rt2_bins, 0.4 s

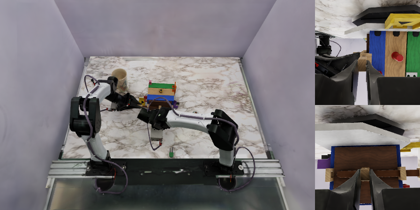R 281 25 98, 54 -3 -84, 7 100 0, 14. L 315 142 102, -6 -69 -72, 100 -6 -2, 12. Camera -162 46 951, 50 -1 -87, -1 -100 1

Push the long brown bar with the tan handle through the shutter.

0 128 128 128 128 128 128 255 128 123 128 128 128 128 229
